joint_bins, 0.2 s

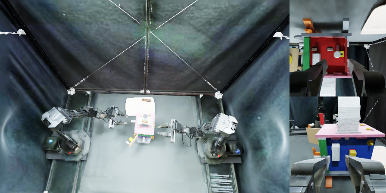R joints -29 10 67 -25 -71 6, 99 -96 119, 7 99 -15, 100 -7 -1, 29. L joints 52 4 56 69 -57 -28, 167 126 110, -6 -94 -35, 100 -7 0, 36. Camera -212 12 1254, 44 -1 -90, 2 -100 2

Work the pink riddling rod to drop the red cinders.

128 128 127 128 128 128 110 128 128 128 128 128 128 142
